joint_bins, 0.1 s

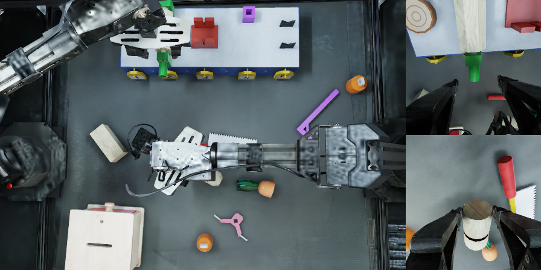R joints -1 43 -33 5 88 28, -13 36 56, -9 -16 -98, 87 -49 0, 38. L joints 33 17 -14 -1 85 -56, 229 97 170, 0 0 -100, -3 -100 0, 50. Camera -5 -37 868, 8 6 -99, 0 -100 -6

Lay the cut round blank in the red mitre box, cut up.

128 128 128 128 128 128 113 128 128 128 128 128 128 207
